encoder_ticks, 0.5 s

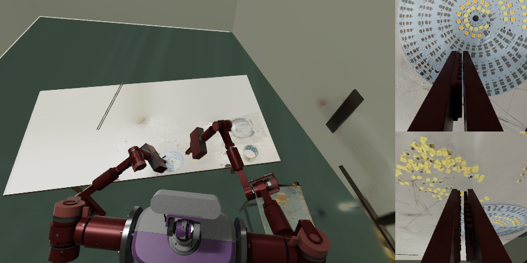R joints 151 -98 -118 -50 51 97 111, 526 59 23, -10 49 -86, -98 -21 -1, 2. L joints 58 71 -44 -111 -37 91 -6, 450 189 18, 28 -34 -90, -77 -64 0, 0. Camera -92 -26 1171, 56 3 -83, 10 -99 3
3763,938,704,1481,2626,3154,3315,2,2703,2855,1547,786,1626,3080,1975,0

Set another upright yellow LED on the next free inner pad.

3758,924,650,1437,2669,3171,3325,0,2703,2855,1547,786,1626,3080,1975,0
